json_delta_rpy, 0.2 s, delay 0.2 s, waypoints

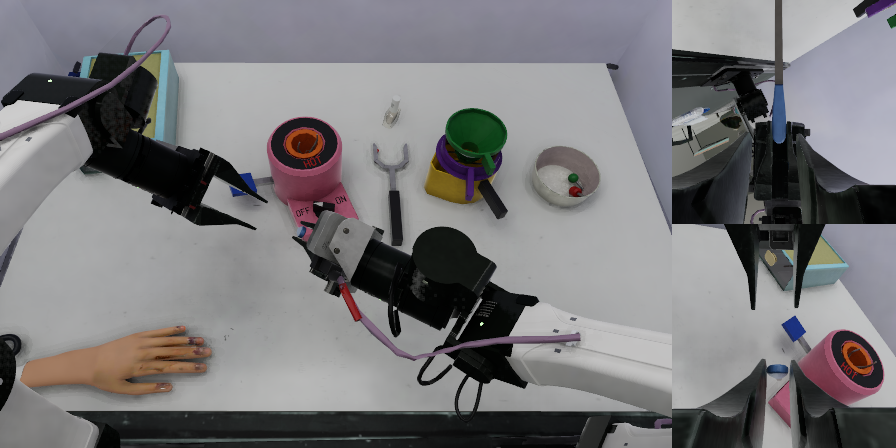R 254 51 211, 50 87 -5, 79 -43 43, 14. L 289 121 209, 2 -70 -72, 80 -42 43, 30. Camera -35 16 727, 51 -1 -86, -1 -100 1

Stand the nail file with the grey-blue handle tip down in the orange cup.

{"right": {"position": {"x": -0.3, "y": -0.2, "z": 0.0}, "rotation": {"roll": 0.0, "pitch": 0.0, "yaw": -0.5}, "grip": 0.00}, "left": {"position": {"x": 0.2, "y": 6.8, "z": -4.4}, "rotation": {"roll": 4.7, "pitch": 1.3, "yaw": 2.0}, "grip": 0.33}}
